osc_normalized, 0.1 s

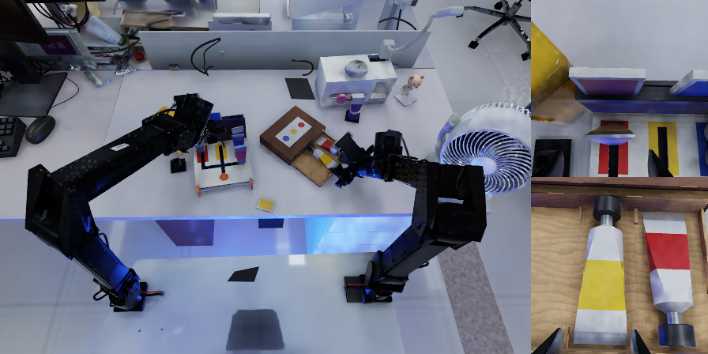R 350 -255 31, 49 48 -72, 70 -71 0, 42. L 399 154 133, 61 9 -78, 15 -99 0, 50. Camera -121 -16 832, 48 -2 -88, -3 -100 1

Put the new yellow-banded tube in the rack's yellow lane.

[0.004, 0.005, -0.007, 0.000, 0.000, 0.000, 0.05, 0.000, 0.000, 0.000, 0.000, 0.000, 0.000, -0.14]
